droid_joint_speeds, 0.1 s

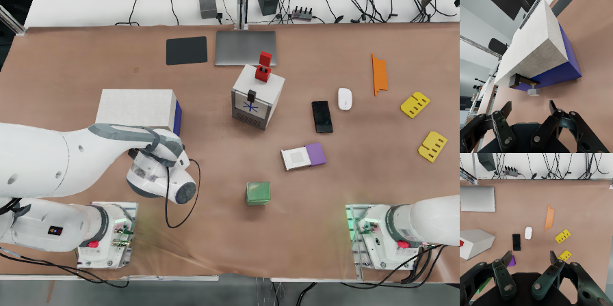R joints 0 0 -3 -93 1 95 -2, 570 -540 449, 1 1 -100, 1 -100 -1, 85. L joints -11 0 -53 -161 57 117 -99, 267 375 113, 55 61 -57, 3 -70 -71, 84. Camera -16 32 933, 31 2 -95, 0 -100 -2

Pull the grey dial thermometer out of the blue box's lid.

[0.00, 0.00, 0.00, 0.00, 0.00, 0.00, 0.00, 0.00, 0.02, 0.07, 0.04, 0.00, 0.11, -0.01, -0.06, 0.01]
